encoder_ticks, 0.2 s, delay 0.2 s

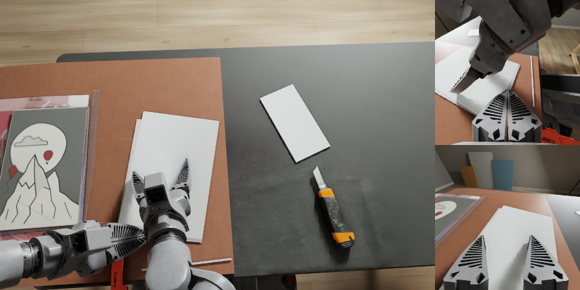R joints -53 8 -39 -80 45 -54 -45, 416 142 17, 72 20 -66, 28 -96 0, 118. L joints 56 67 36 -104 -29 32 -57, 259 167 18, 20 -62 -76, -95 -31 0, 0. Base. Camera 230 13 785, 31 -1 -95, 2 -100 2
1450,2138,1603,1137,2555,1436,1531,118,2686,2806,2463,861,1714,2412,1405,0,0,0,2048

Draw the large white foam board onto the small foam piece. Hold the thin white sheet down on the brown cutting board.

1454,2129,1606,1140,2556,1434,1540,120,2683,2806,2465,861,1716,2418,1404,0,0,0,2048
